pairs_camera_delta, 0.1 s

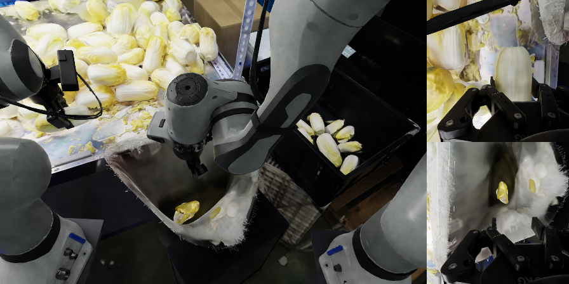R -69 62 768, -7 45 89, 54 77 -34, 62. L -422 -71 807, 4 46 88, 34 83 -45, 57. Camera 710, 2 -62 -79

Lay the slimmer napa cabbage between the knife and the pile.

R: position x=+0 y=+0 z=+0 rotation rx=+0.0 ry=+0.0 rz=+0.0 grip=-1 | L: position x=-7 y=+12 z=+7 rotation rx=+1.1 ry=-0.6 rz=-1.3 grip=-40
